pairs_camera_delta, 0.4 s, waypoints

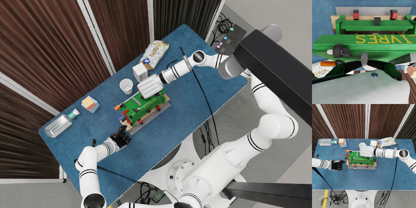R -46 -58 1060, -15 14 98, -78 59 -21, 8, tips -9 84 126, -8 117 132, -15 88 81, -33 87 76, -52 92 73. L -144 101 1048, 51 -81 28, -3 31 95, 0, tips -8 90 131, -5 113 139, 6 89 89, 23 90 84, 42 97 82. Camera 1201, 0 -33 -94

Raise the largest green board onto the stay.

R: position x=+2 y=+4 z=+1 rotation rx=+3.9 ry=-3.3 rz=+0.9 grip=-8 thumb thumb_x=+0 thumb_y=+0 thumb_z=+0 | L: position x=-3 y=+7 z=-4 rotation rx=+0.1 ry=-0.2 rz=+0.1 thumb thumb_x=+0 thumb_y=+0 thumb_z=+0 index index_x=+0 index_y=+0 index_z=+0 middle middle_x=+0 middle_y=+0 middle_z=+0 little little_x=+0 little_y=+0 little_z=+0
